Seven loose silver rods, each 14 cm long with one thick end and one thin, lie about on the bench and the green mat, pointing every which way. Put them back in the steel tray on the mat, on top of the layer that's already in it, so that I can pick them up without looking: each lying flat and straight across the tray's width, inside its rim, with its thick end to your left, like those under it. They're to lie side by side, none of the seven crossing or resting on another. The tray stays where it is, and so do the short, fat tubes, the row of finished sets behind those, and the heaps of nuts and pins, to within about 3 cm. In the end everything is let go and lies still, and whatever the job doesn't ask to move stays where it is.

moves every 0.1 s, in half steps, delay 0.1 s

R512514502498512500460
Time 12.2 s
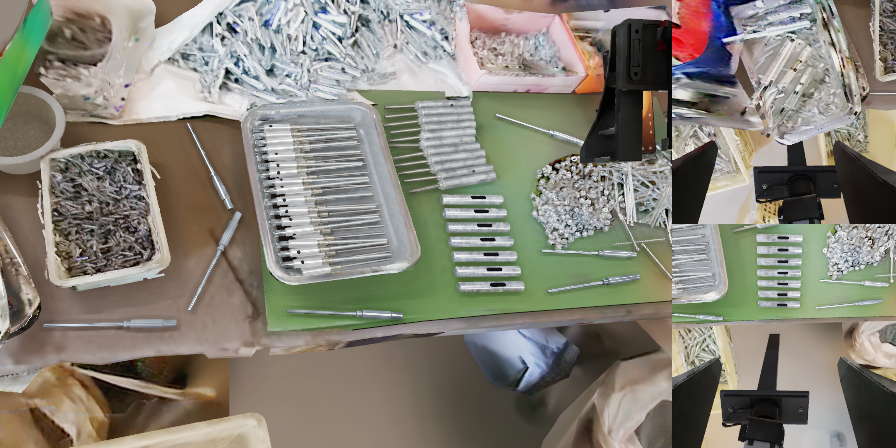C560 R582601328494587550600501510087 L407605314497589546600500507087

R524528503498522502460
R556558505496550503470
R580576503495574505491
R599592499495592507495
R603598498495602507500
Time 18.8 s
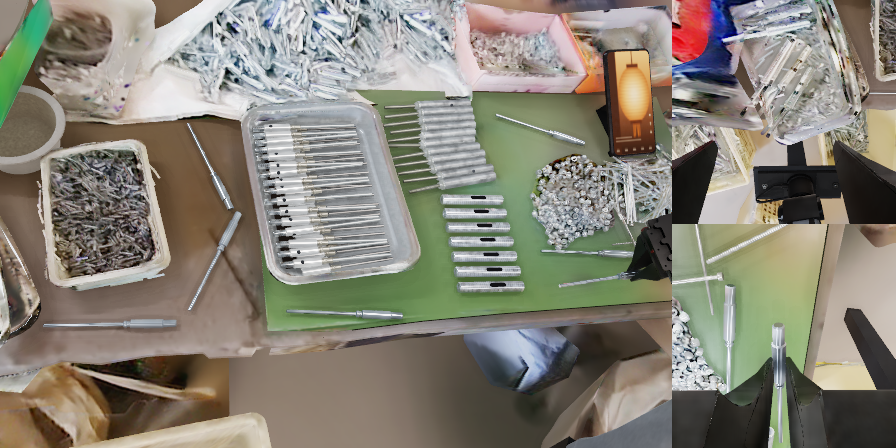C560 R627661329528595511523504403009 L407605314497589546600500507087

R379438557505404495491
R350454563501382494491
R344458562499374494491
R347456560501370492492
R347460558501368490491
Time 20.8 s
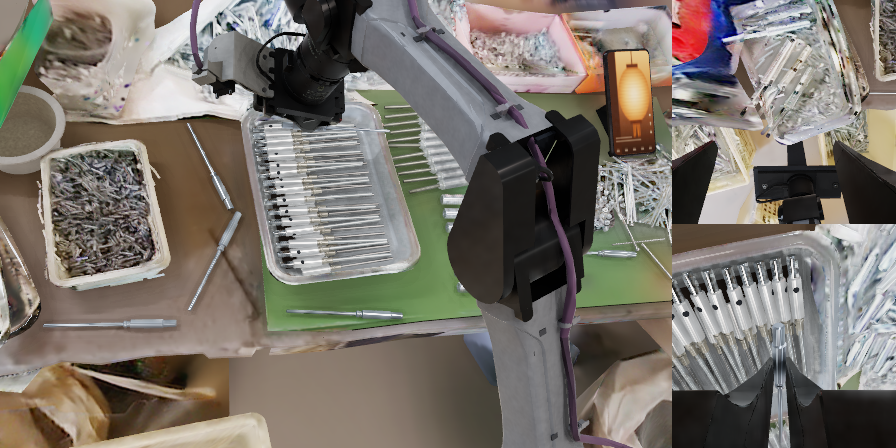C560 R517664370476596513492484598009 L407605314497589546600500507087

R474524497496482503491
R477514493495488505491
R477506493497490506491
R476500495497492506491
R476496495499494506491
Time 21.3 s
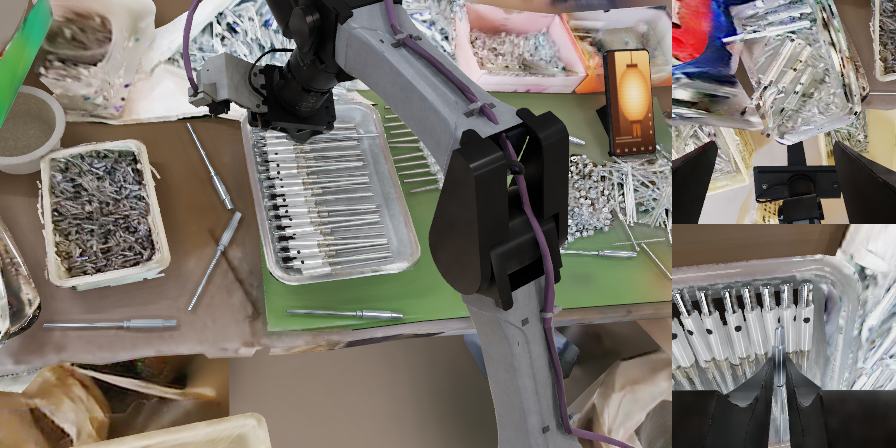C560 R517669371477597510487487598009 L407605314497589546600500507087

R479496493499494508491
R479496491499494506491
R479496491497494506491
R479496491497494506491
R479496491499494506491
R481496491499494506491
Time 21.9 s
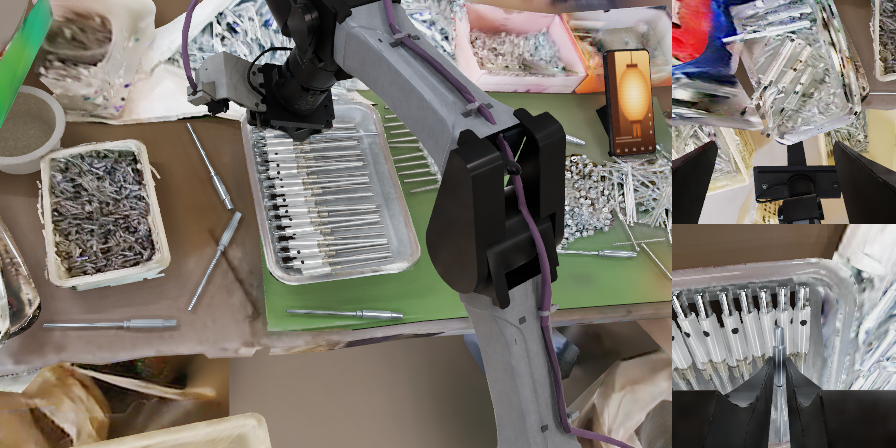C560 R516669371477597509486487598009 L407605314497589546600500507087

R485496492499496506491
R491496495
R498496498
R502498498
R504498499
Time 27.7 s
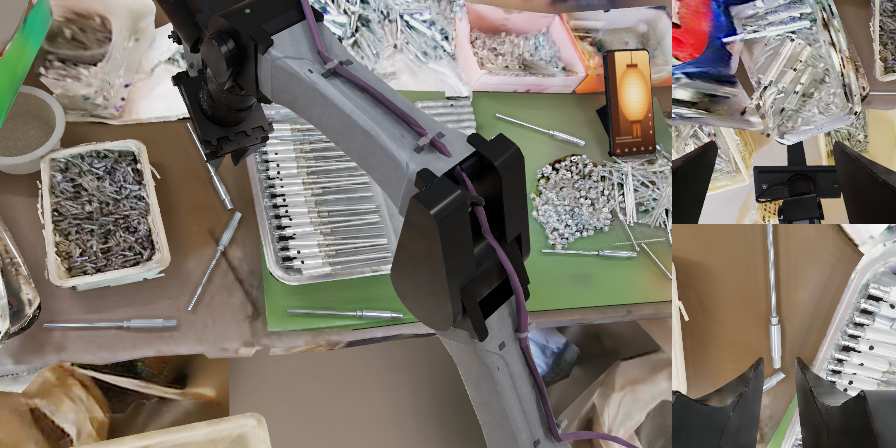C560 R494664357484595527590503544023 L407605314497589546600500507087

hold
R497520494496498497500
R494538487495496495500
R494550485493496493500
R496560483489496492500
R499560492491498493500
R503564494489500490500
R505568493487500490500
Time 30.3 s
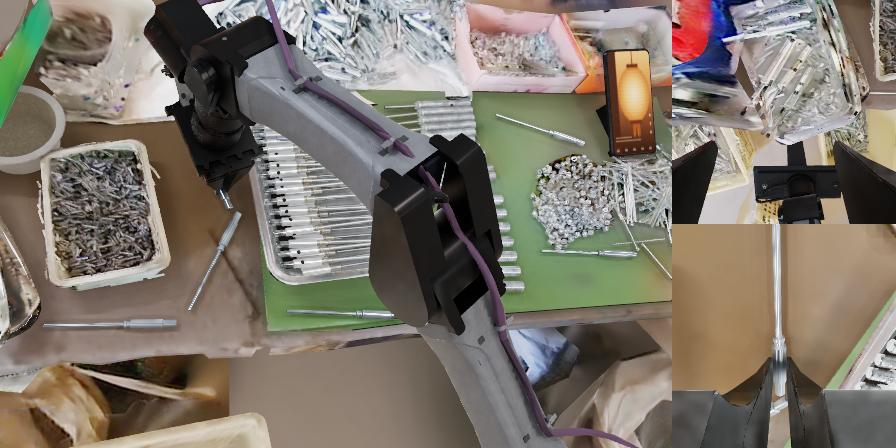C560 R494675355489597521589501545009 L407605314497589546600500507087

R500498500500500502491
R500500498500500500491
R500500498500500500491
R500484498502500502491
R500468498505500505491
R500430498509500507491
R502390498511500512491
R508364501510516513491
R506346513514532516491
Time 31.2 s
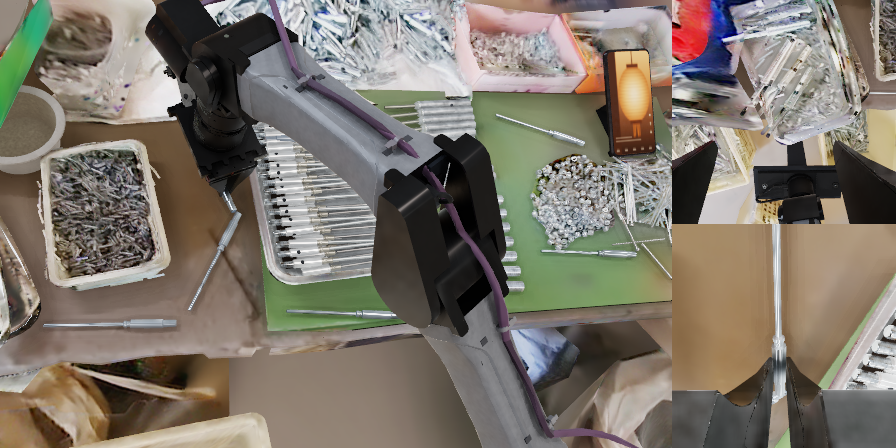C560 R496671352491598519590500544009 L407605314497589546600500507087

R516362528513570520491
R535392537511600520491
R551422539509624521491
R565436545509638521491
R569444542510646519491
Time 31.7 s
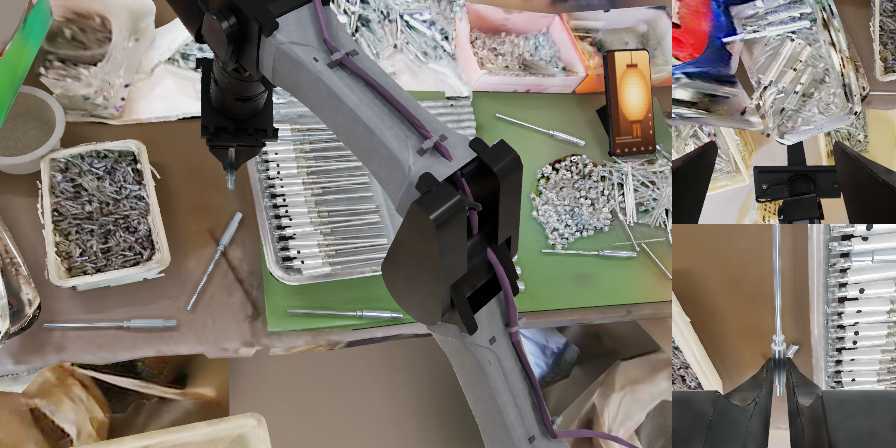C560 R499659355496597524599506491009 L407605314497589546600500507087

R570452536510648519491
R568470533513650520491
R570480534516650518491
R566486537518638515491
R559492538521626511491
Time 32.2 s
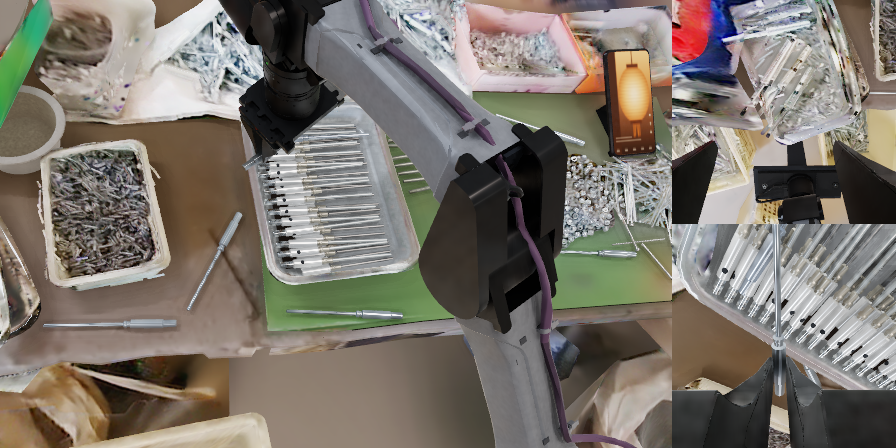C560 R510660359512597521556511418009 L407605314497589546600500507087

R548504531516592504491
R537514525510564499491
R530516520506538497491
R526528514501522492491
R527534510499512490491
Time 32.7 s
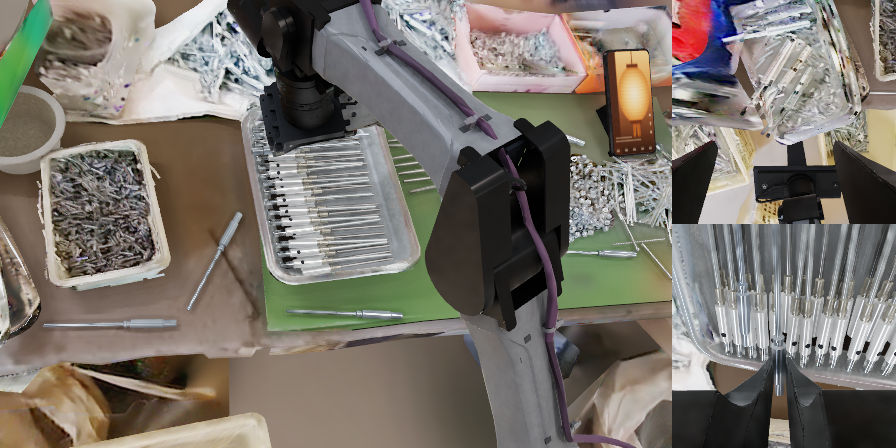C560 R513664362518596520520516403009 L407605314497589546600500507087

R525532509497508490491
R525520509499506492491
R523512511501506494491
R521506511503504494491
R521504511503504494491
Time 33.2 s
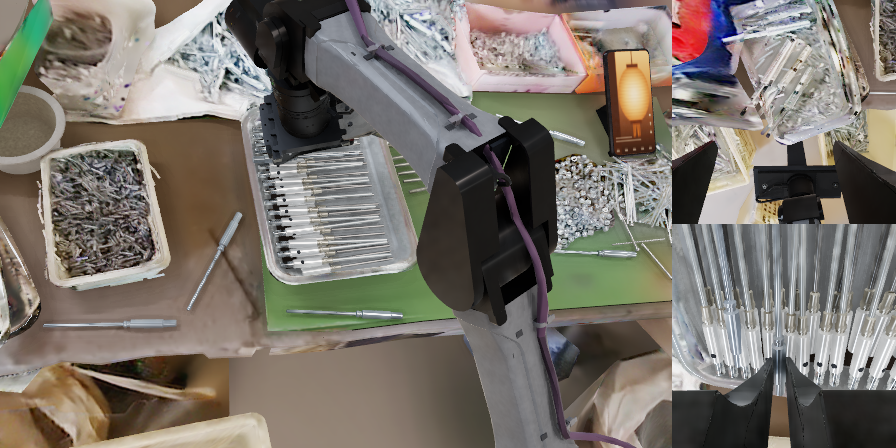C560 R514668362520596517518514403009 L407605314497589546600500507087

R521504509503504494491
R521504509503504494491
R521504509501504494491
R521504507501502494491
R515504506
R510504501
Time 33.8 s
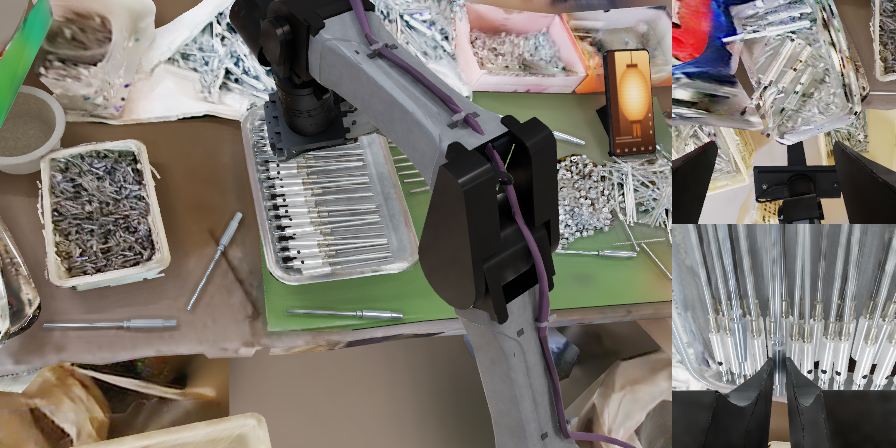C560 R516668363522596518517515402009 L407605314497589546600500507087

R502504498
R501504496
R500502498
R498502498
hold
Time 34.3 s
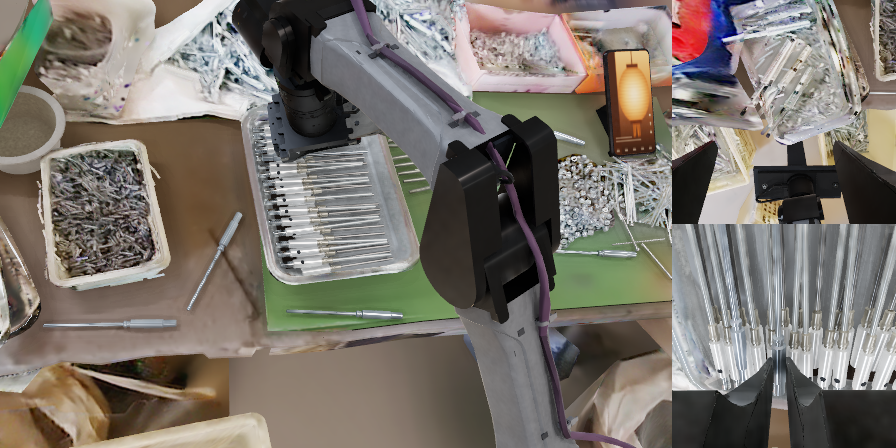C560 R517668363523596518517514402009 L407605314497589546600500507087

hold
R498500500500500500515
R498500500500500500515
R498500500500500500513
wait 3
R500484500502500502500
R500468502505500505500
R504438503509496507500
R510406503513490510500
R543394512509464511500
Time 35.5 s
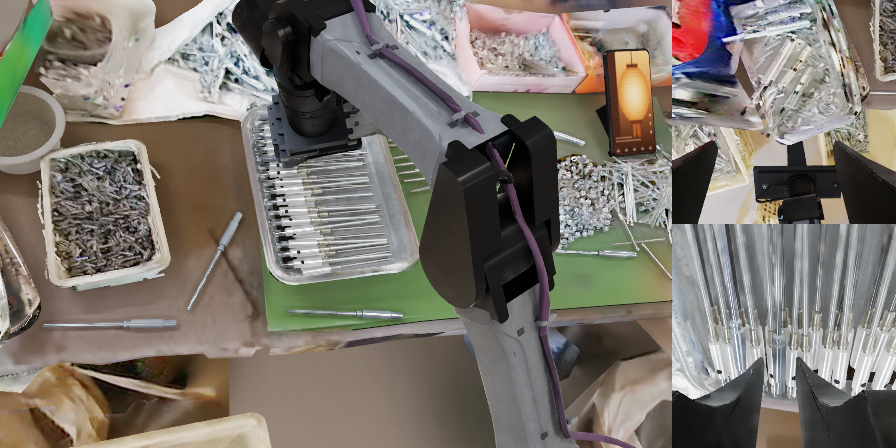C560 R517667363523596518518514403023 L407605314497589546600500507087

R576390522504438513500
R617414528493408507500
R636444526484382500500
R637464520479364493500
R630466521481354493500
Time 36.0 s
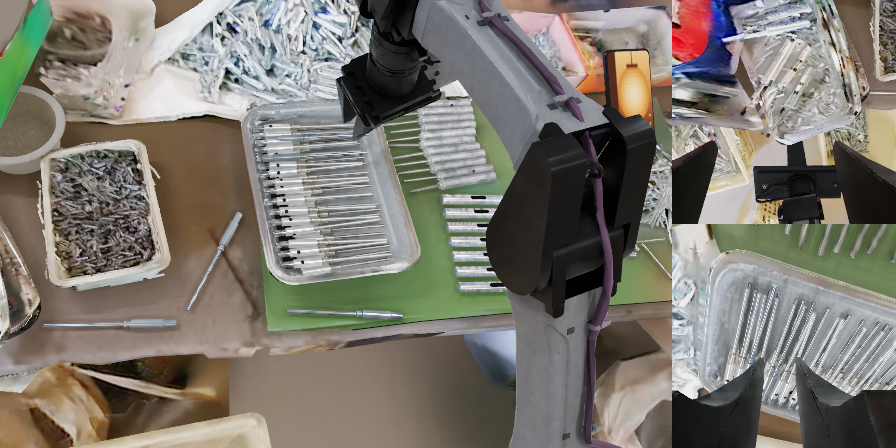C560 R542656370512597519559508420023 L407605314497589546600500507087

R625472529485350490500
R629486531488348486500
R633492534492348481500
R638490539497348477500
R640486539501350476500
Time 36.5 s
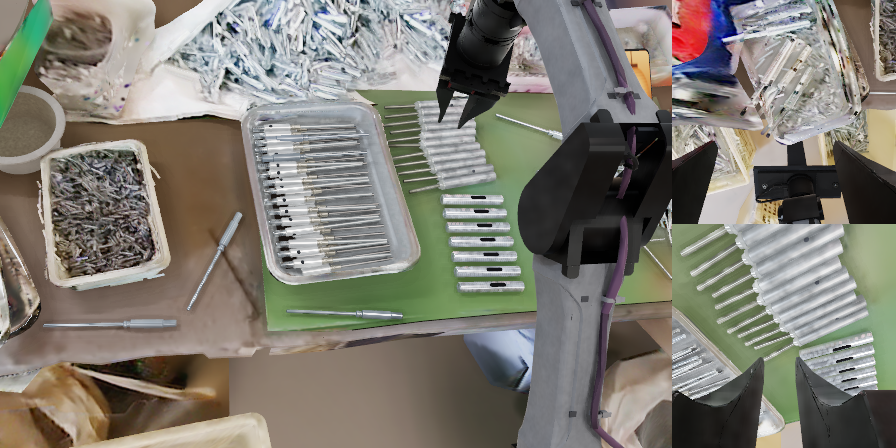C560 R572655376508598516599494491023 L407605314497589546600500507087

R642484541501352474500
R643486545503352474500
R643490547503352474500
R633498546503358478500
R624506539503364480500
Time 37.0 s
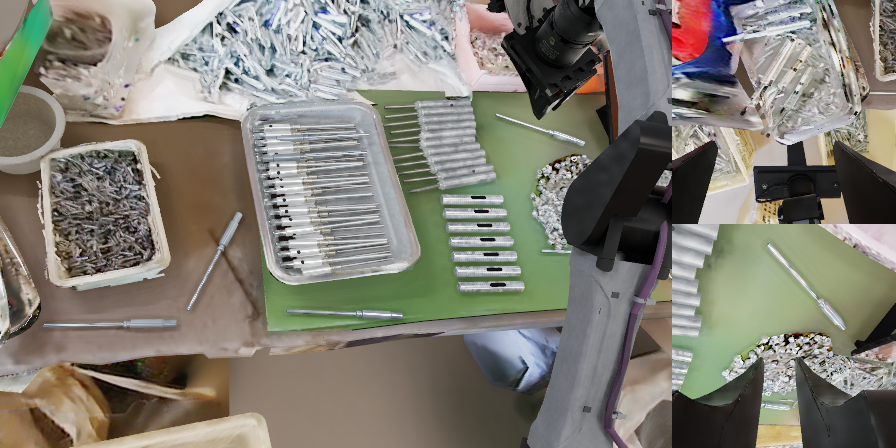C560 R605654383509597523571477567023 L407605314497589546600500507087

R584528533504390488500
R547550526503412494500
R508546515502442502500
R482528512503462506500
R476502511507478507500
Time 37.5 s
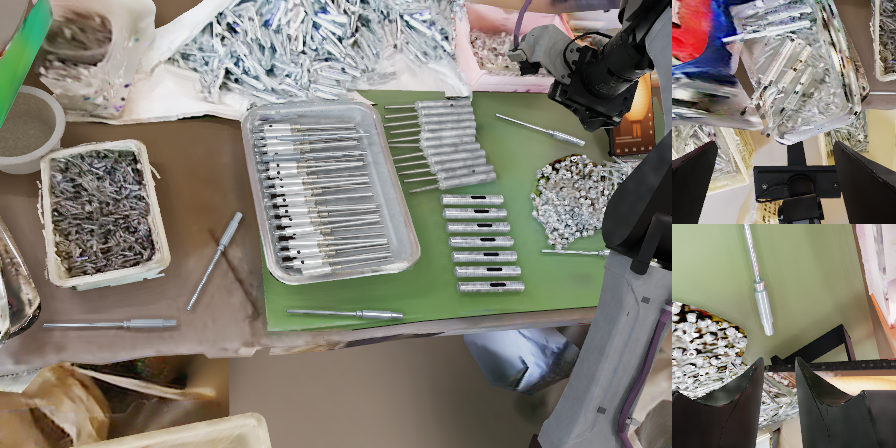C560 R620665387504597524531476592023 L407605314497589546600500507087

R479488509507488507500
R481476508509492507500
R483470510509494507500
R481470510509494507500
R483468510509494507500
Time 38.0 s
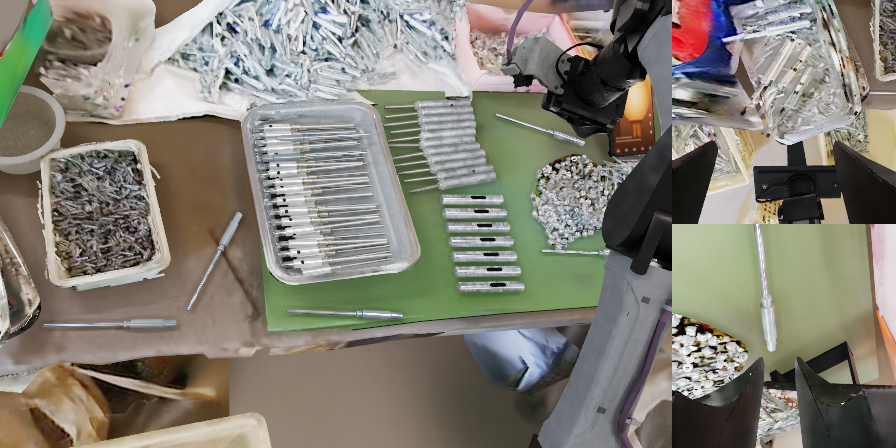C560 R620667387503597524529476593023 L407605314497589546600500507087

R485468508509494507500
R489468507507496505500
R493472505508498503500
R496480503
R498492502
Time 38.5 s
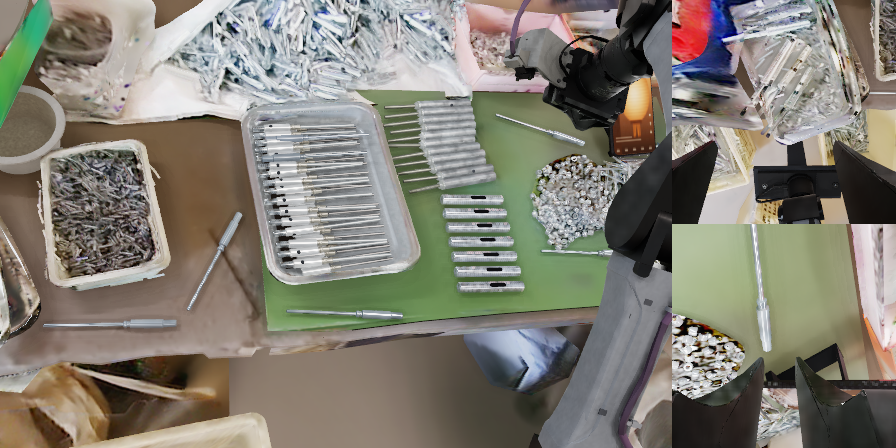C560 R618663388499596528527473592023 L407605314497589546600500507087

hold
R502508500
R502508498
R500508500
R500508498
R500506498
R500506498
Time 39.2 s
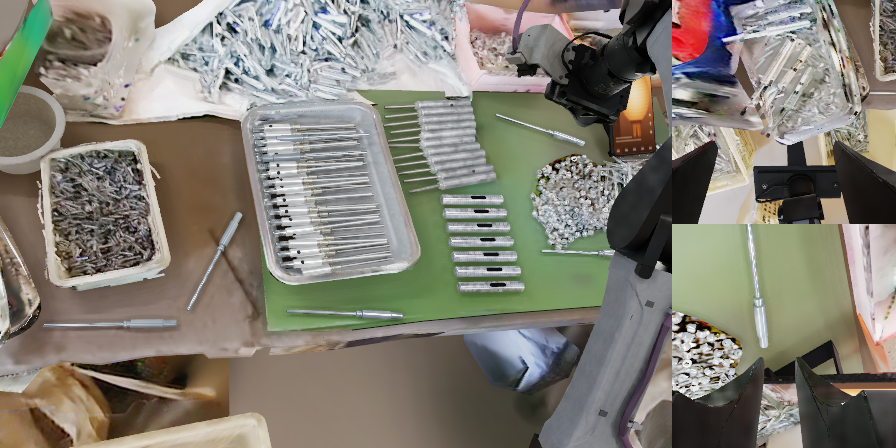C560 R618663388499596528527473592023 L407605314497589546600500507087

hold
hold
R498520498496500499500
R497538496492498501500
R495550495490498501500
R495560495488498500500
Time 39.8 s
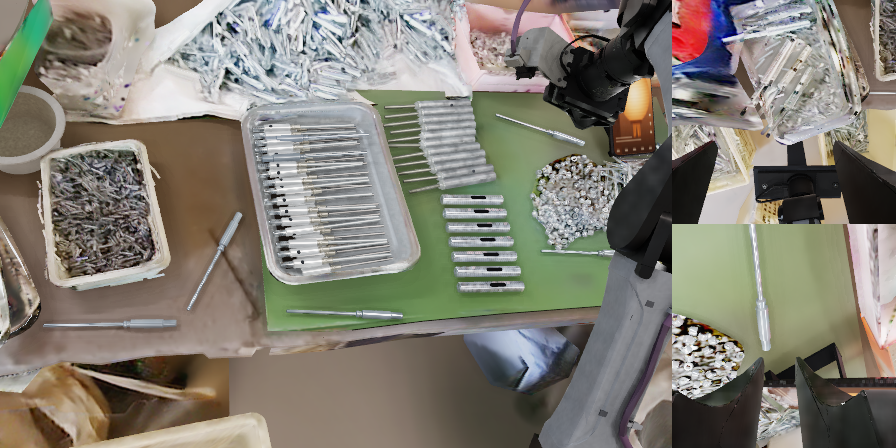C560 R618664388499596528527473592023 L407605314497589546600500507087

R495566495486498502500
R495572495486498502500
R497566496486498502500
R496554497488498500500
R498546500490498501500
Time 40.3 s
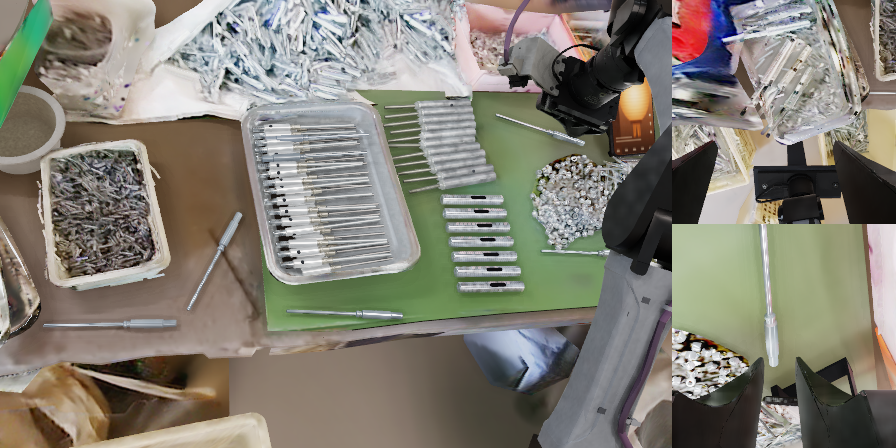C560 R617669387498597524527477593023 L407605314497589546600500507087

R498540500492500501500
R498534502494500501500
R498528502
R498528502
R498528502
R498528502
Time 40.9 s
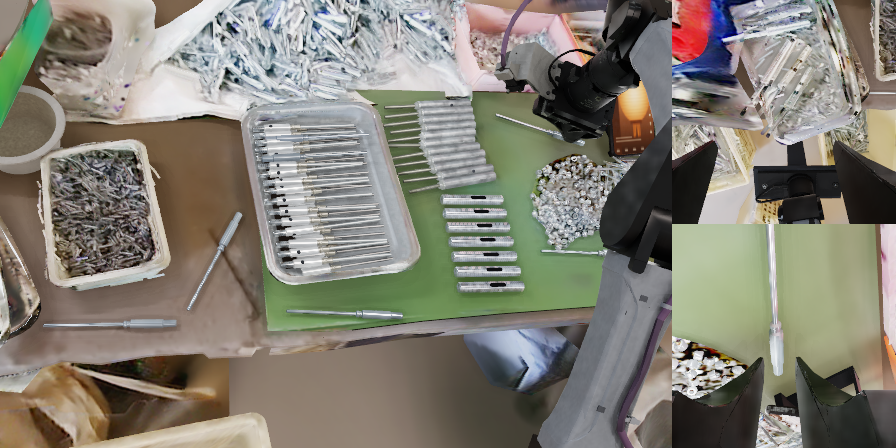C560 R617672387498597523527479594023 L407605314497589546600500507087

R500524502
R500514502
R500504502
R500504500
R498504498
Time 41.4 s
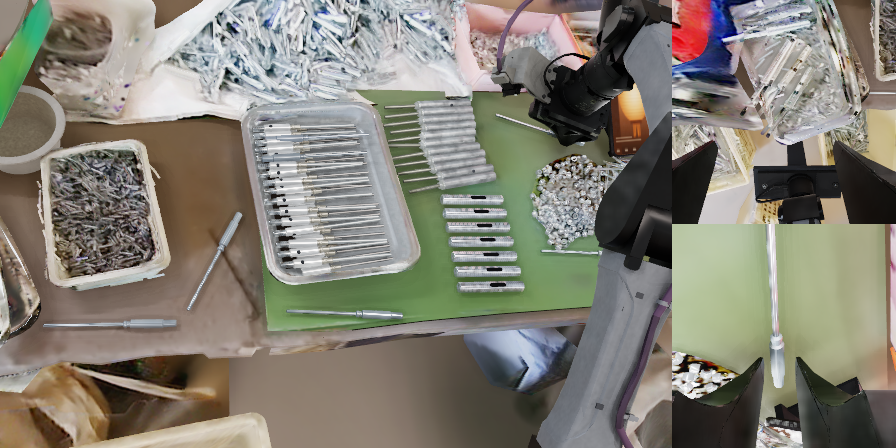C560 R617674387497598522527480594023 L407605314497589546600500507087

R498504498
R498504498
R498504498
R500504498
R500504498
R500504498
R498504498
R500504498
R500504498
R498504498
R500504498
R498504498
R498504498
R500504498
R498504498
R498506498
R498506498
R500506498498500500476
R500506498498500500476
R500504498500500500490
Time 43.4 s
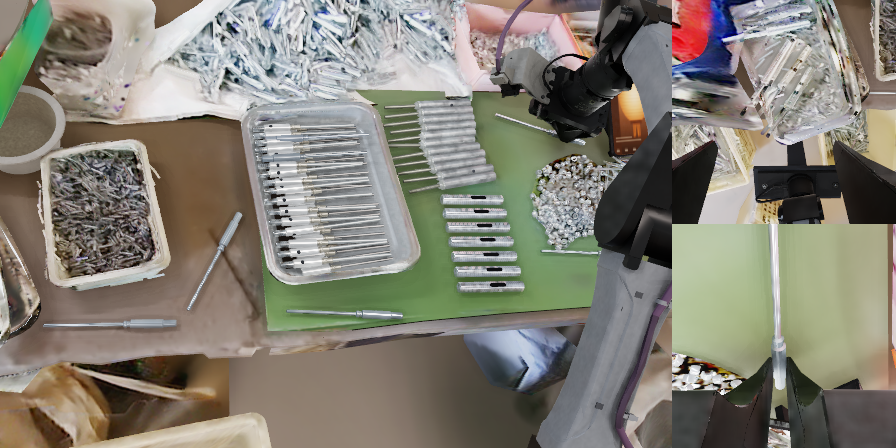C560 R617674387498598521527480594009 L407605314497589546600500507087

R500502498500500500492
R500504498500500500492
R500504498500500500492
R500488498502500498492
R500472498504500499492
R500432498510500497492
R498392498515500496492
R477366493512518498492
R458342494515536496492
R417344499519574494492
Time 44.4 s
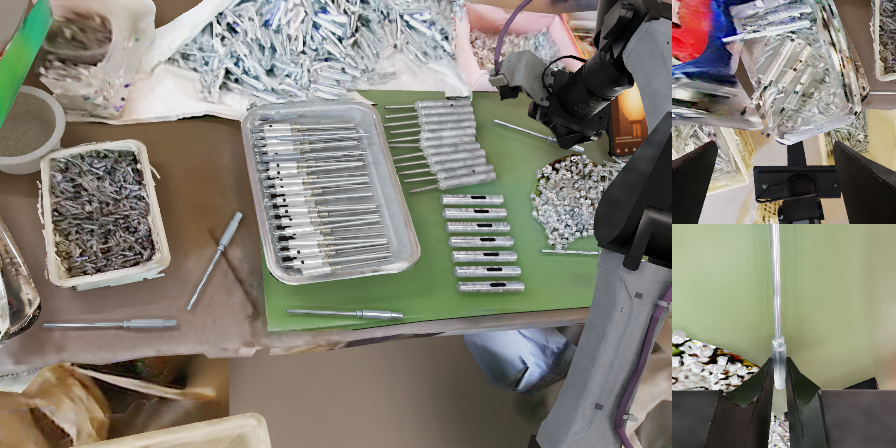C560 R613670382497599513531488594009 L407605314497589546600500507087

R386366491517606494492
R365390472516632500492
R359410469520650503492
R362432459519660511492
R364436464520664515492
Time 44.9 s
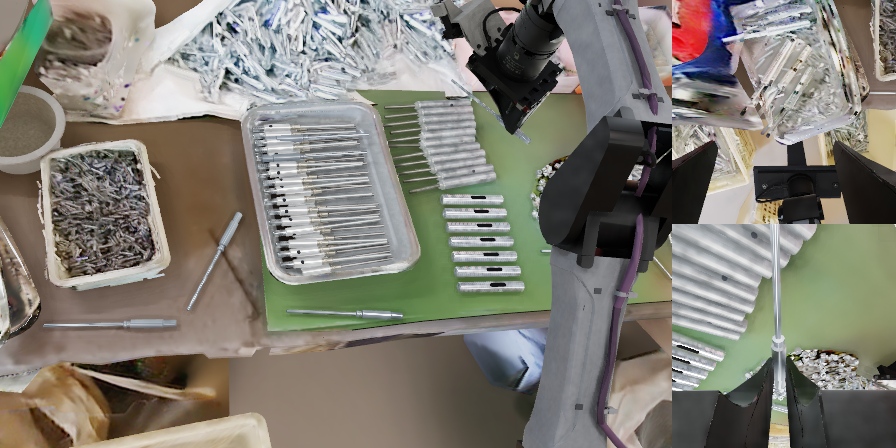C560 R582659376507599508583490555009 L407605314497589546600500507087

R358450463518666517492
R351454466516666518492
R343462469516666518492
R339468466514666518492
R336466460518666519492
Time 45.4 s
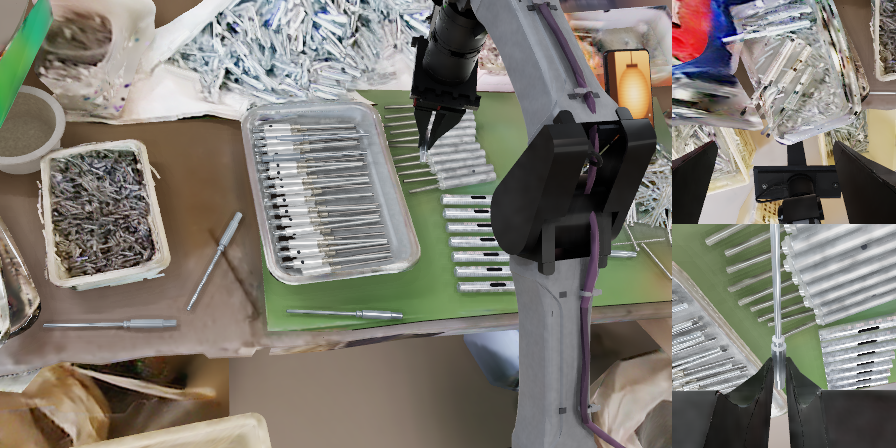C560 R552661364508600498594492466009 L407605314497589546600500507087

R333452468528666518492
R344446473532656514492
R358450479531648512492
R404472493523614507492
R450492509516584502492
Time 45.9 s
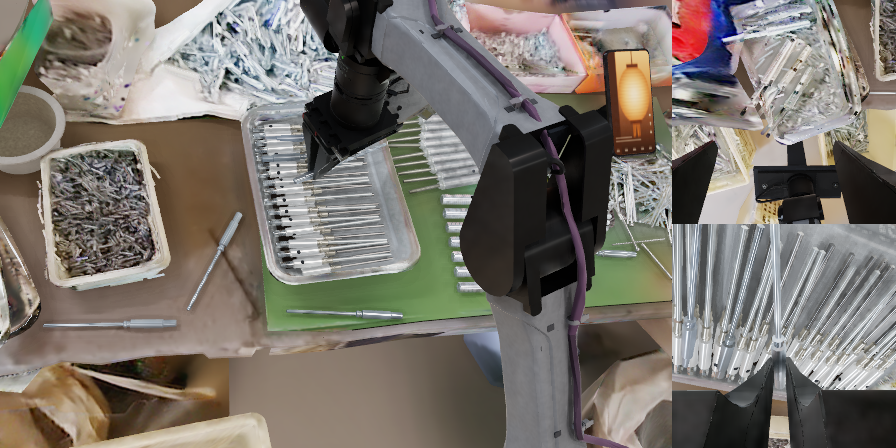C560 R520666354507600500539497408009 L407605314497589546600500507087

R487496522512554500492
R506502527510534497492
R511506524506520497492
R513508520504512497492
R513500520506510497492
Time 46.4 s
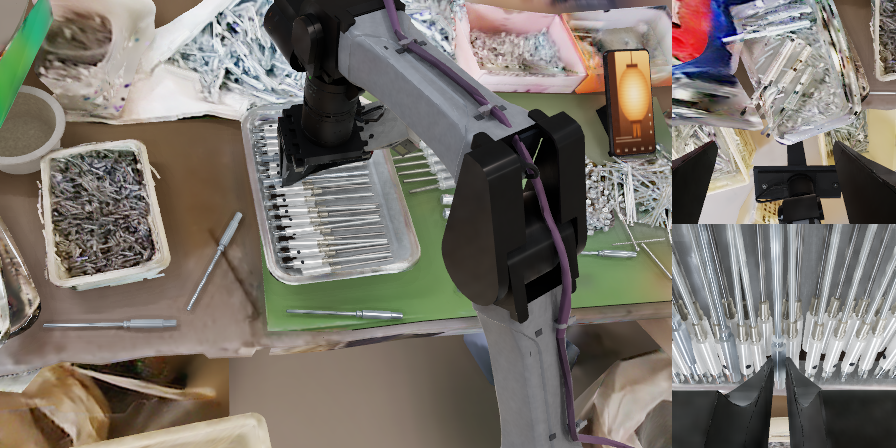C560 R516669354508600499520497402009 L407605314497589546600500507087

R513496520506508497491
R513496520506508497491
R513496520506506497492
R513496520506506497491
R513496520506506497491
R514496518506506497491
R510496517506506497491
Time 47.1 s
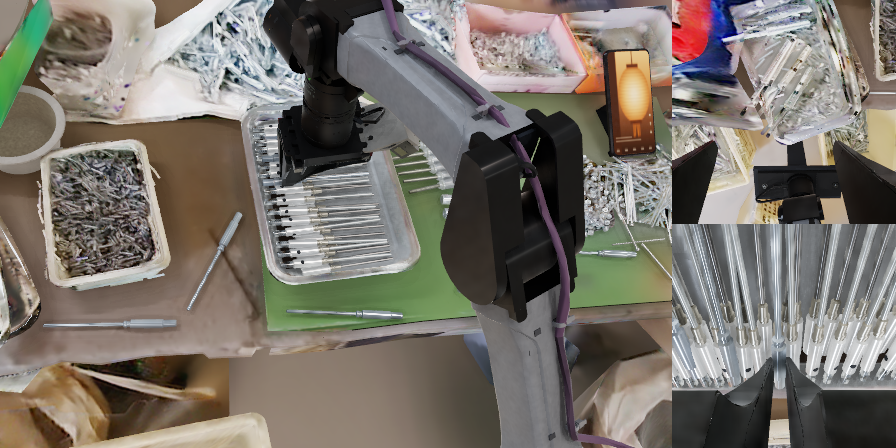C560 R516669354508600499519497402009 L407605314497589546600500507087

R510496515506504497491
R510496515506504497491
R510496515506502497492
R510496513506502497515
R508496513504502497515
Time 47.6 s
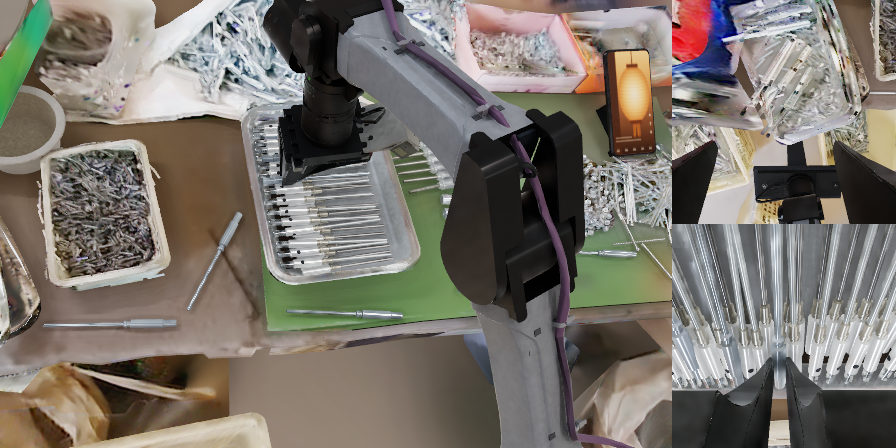C560 R517669355508600500518499402010 L407605314497589546600500507087

R509496509502502498513
R503494504
R504494503
R502494502
R502494502
R502478502504500503500
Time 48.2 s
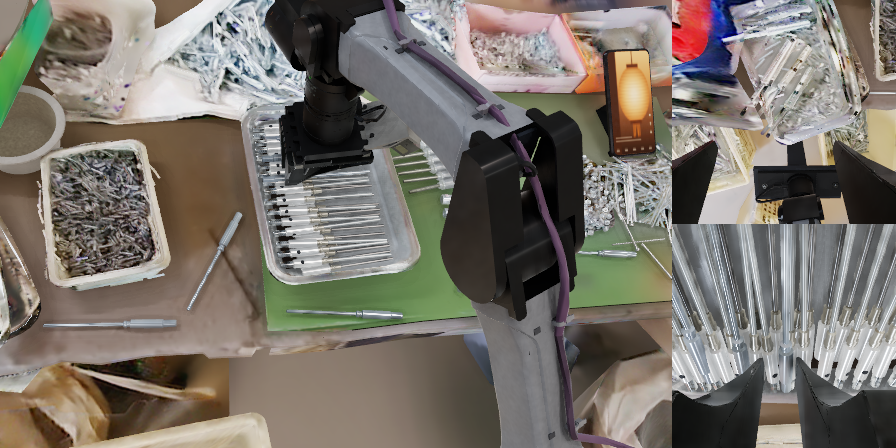C560 R517669357509600502517500401023 L407605314497589546600500507087

R500464500507498505500
R493432495511492506500
R489402488517486506500
R467388473520458501500
R446380463525432497500
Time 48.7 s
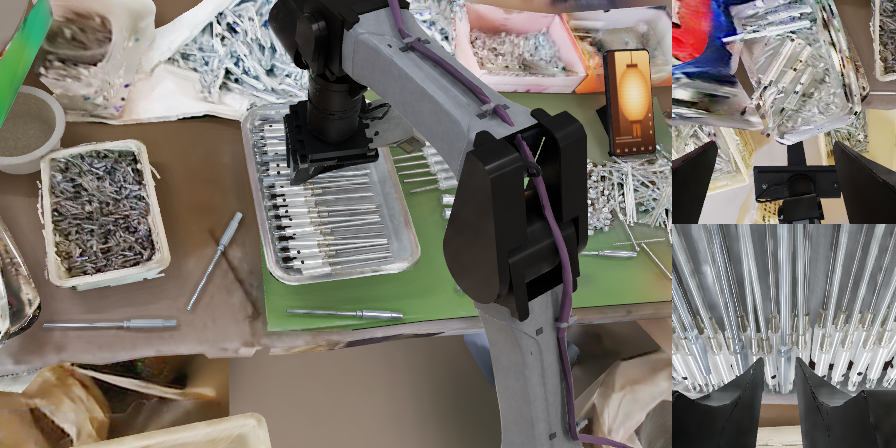C560 R519665356511599504519501402023 L407605314497589546600500507087

R421404443526400489500
R407430425526380483500
R414454422529376480500
R428472422529378480500
R456496436523404481500
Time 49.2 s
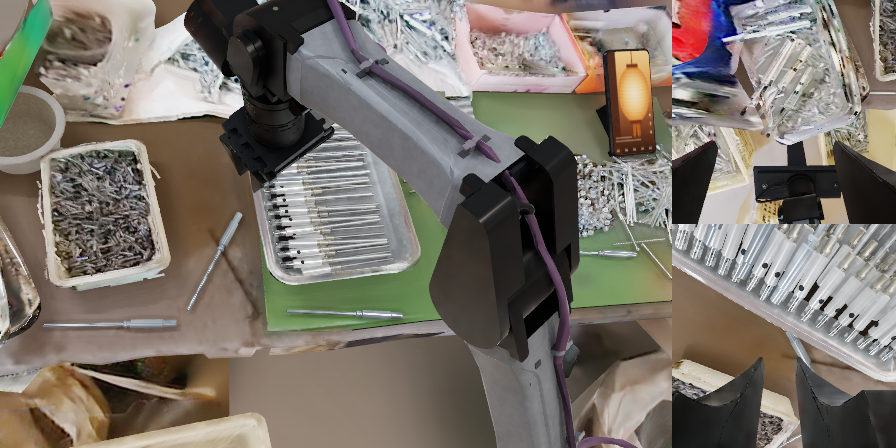C560 R501659346510596528576511436023 L407605314497589546600500507087

R476514450516428484500
R494516467510456489500
R501508476505472495500
R496486481504482501500
R492472483503486504500
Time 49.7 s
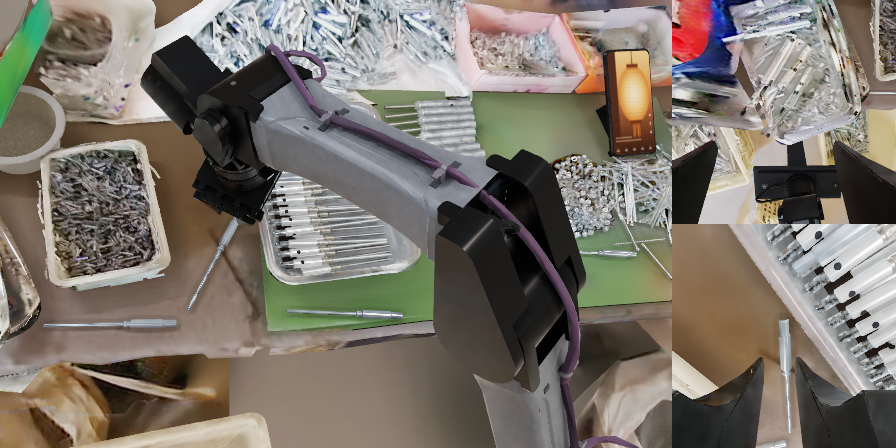C560 R500668341509593535591506460023 L407605314497589546600500507087

R490468485503490506500
R490468485503490506500
R490468485503490506500
R490468483503492506500
R488468484503492506500
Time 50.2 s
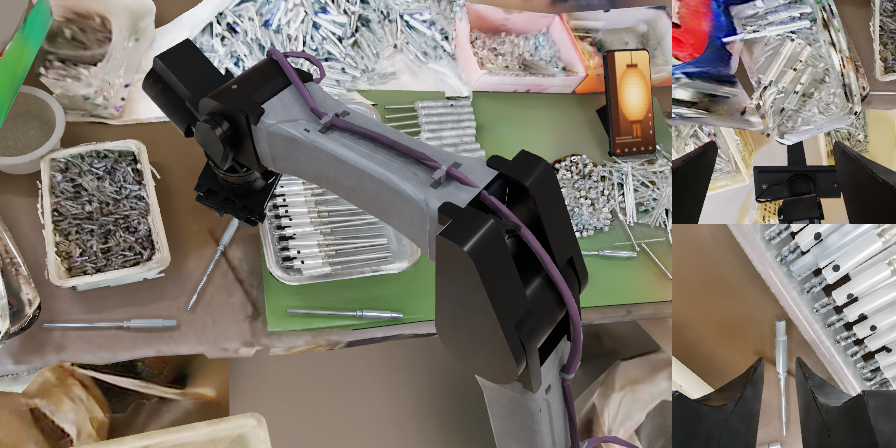C560 R500667341509593535592506462023 L407605314497589546600500507087

R487474488503494506500
R493488493
R499502496
R499508496
R498506498
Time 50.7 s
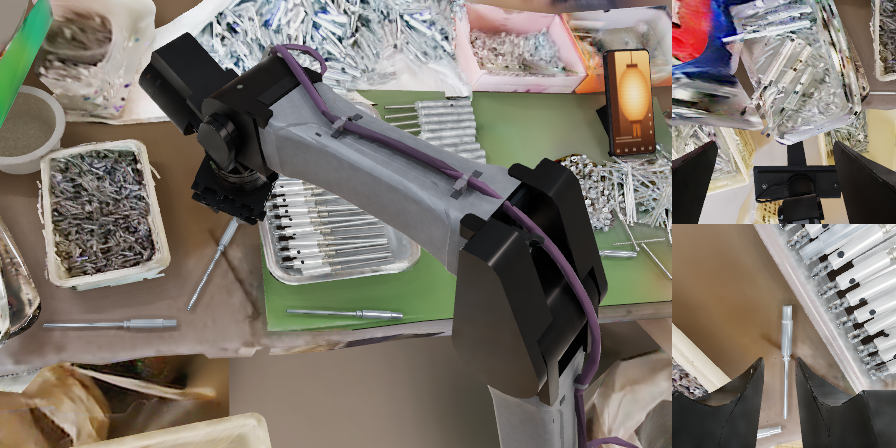C560 R499663339505593538593509465023 L407605314497589546600500507087

R498504500
hold
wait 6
R500522500497502496500
R500540498493502493500
R502554498491504491500
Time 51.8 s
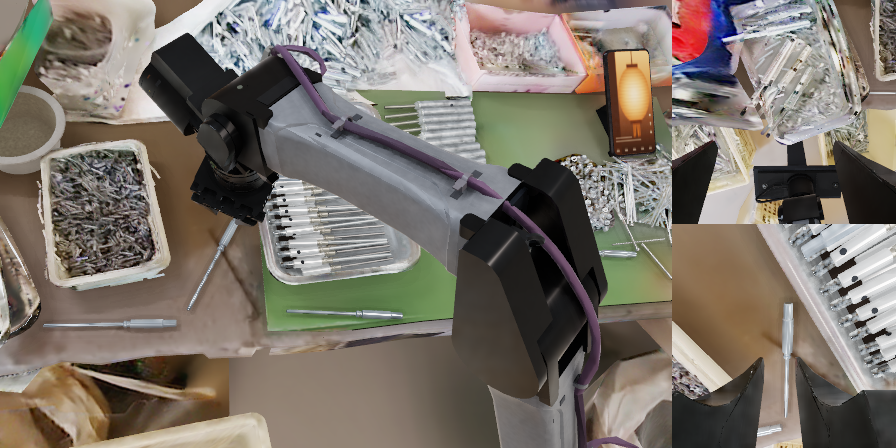C560 R498664339505593537593509465023 L407605314497589546600500507087

R500562498489504488500
R500552500491504491500
R496538503495504493500
R493524505
R493518507498502498500
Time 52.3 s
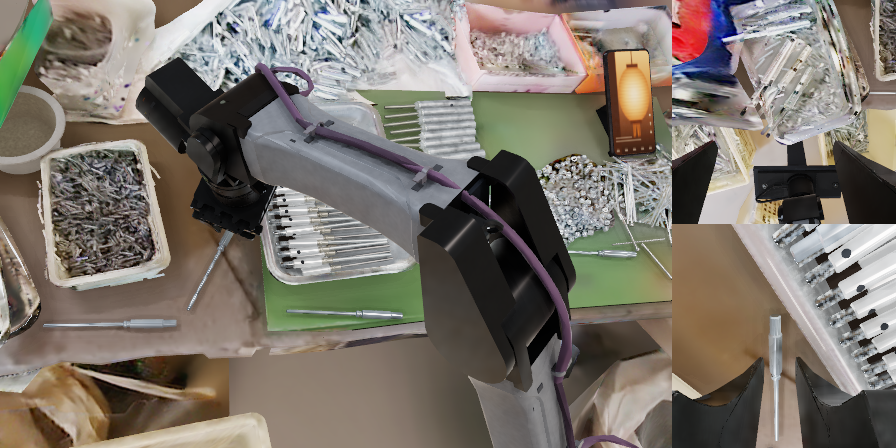C560 R499673338511594532593502464023 L407605314497589546600500507087

R493516505
R493516507
R493514505
R493512505
R493510507
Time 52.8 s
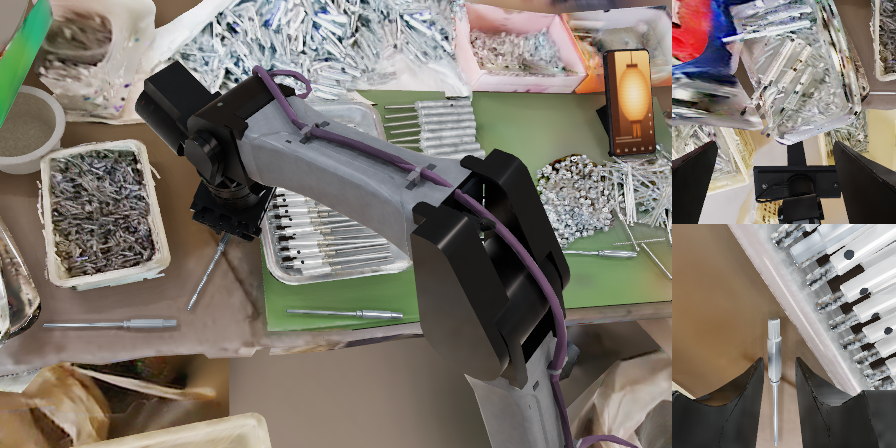C560 R500674338511594531593501464023 L407605314497589546600500507087

R493510505
R493510507
R493508505
R496504503
hold
hold
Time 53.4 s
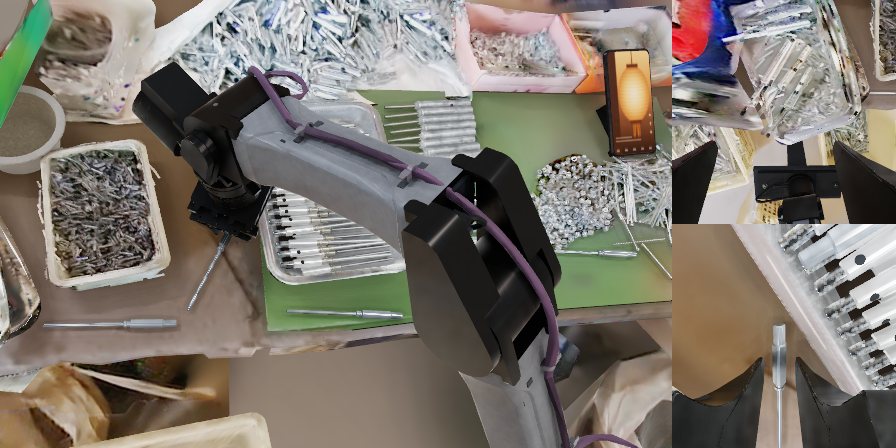C560 R499675339511594531593501464023 L407605314497589546600500507087

hold
R500500500500502500476
R500500500500502500476
R500500500500500498491
R500500500500500498492
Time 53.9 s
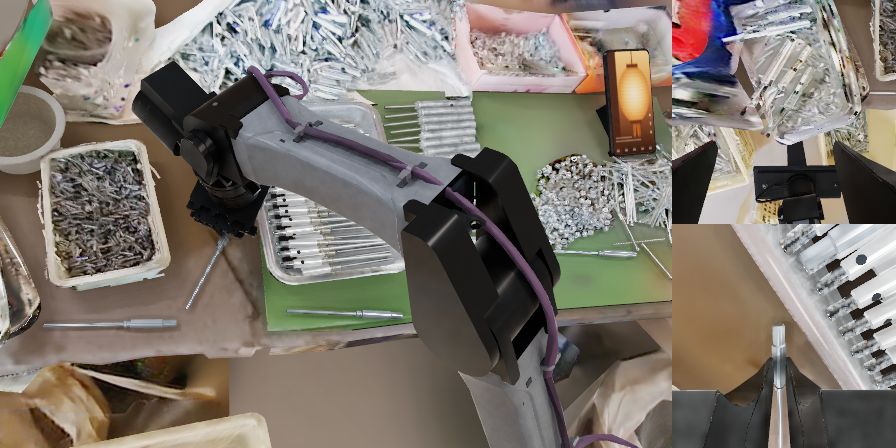C560 R498675339511594531593501463009 L407605314497589546600500507087

R502500498498500498492
R504500499
R502486500502500502492
R502470500505500505491
R504432499507500509491
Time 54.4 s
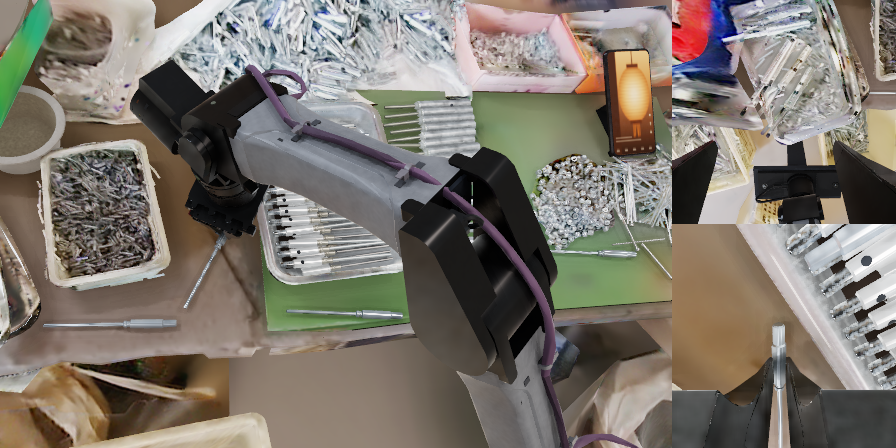C560 R498675339511594531593501463009 L407605314497589546600500507087

R504396497511500512491
R506368501512486514491
R503354510514472514491
R512380518511436510492
R523412521506406503492
R538442521503380494491
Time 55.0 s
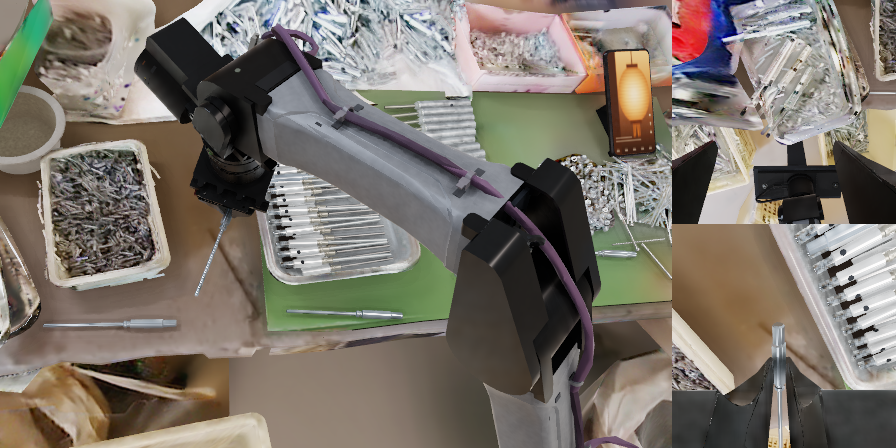C560 R498657340499593537599507484009 L407605314497589546600500507087

R552460517502366488492
R555474509504356484491
R549476509506352487492
R545480508509348491492
R543484512511348495491
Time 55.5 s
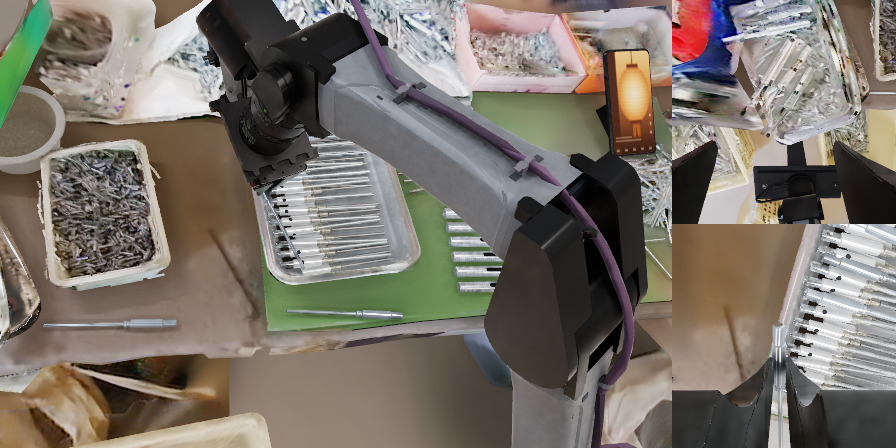C560 R508656345482595527580498560009 L407605314497589546600500507087

R541488512512346500491
R537488511514346502492
R531502506512362504491
R523516507509376507492
R512534504501410506491
